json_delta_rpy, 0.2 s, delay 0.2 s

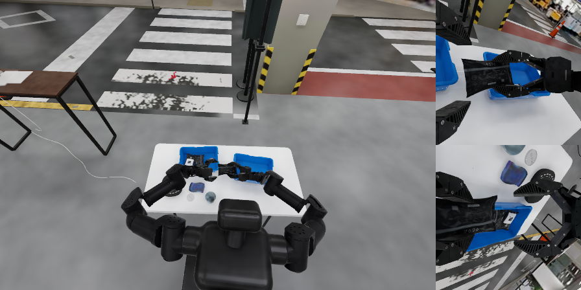R 533 14 179, 41 75 -51, 77 1 64, 57. L 509 93 207, 51 -63 -59, -77 -2 -64, 98. Camera -122 71 1285, 62 2 -79, 8 -100 3

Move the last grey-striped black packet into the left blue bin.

{"right": {"grip": 0.16}, "left": {"position": {"x": 11.8, "y": -13.7, "z": -11.7}}}
